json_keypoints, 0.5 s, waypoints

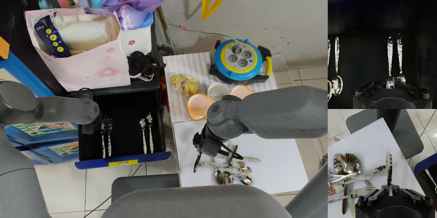R 280 -161 65, -7 7 -99, 42 91 4, 9. L 448 228 -163, -1 -8 -100, 0 100 -8, 17. Camera 102 -17 976, 36 -2 -93, -6 -100 0
{"right": {"points": [288.2, -169.6, 184.4, 273.8, -173.9, 64.5, 286.2, -147.3, 65.6]}, "left": {"points": [449.5, 237.6, -43.1, 448.4, 246.5, -164.2, 448.2, 210.0, -161.3]}}

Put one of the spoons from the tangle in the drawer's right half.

{"right": {"points": [289.4, -146.9, 184.4, 283.0, -150.5, 64.3, 280.7, -130.7, 65.4]}, "left": {"points": [449.8, 237.4, -43.0, 448.5, 246.8, -164.1, 448.4, 209.3, -161.1]}}
